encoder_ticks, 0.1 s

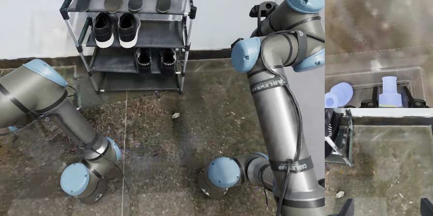R joints -81 -61 -95 -87 87 6, 381 -395 506, 47 1 -88, 3 -100 1, 88. L joints -42 -112 -121 -19 88 8, 493 636 32, 27 21 -94, 63 -77 1, 33. Camera -183 -45 993, 55 -2 -84, -4 -100 0
1122,1354,966,1053,3041,2114,88,1572,778,672,1832,3048,2141,33

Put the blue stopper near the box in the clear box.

1122,1354,966,1053,3041,2114,88,1573,789,674,1820,3049,2141,43
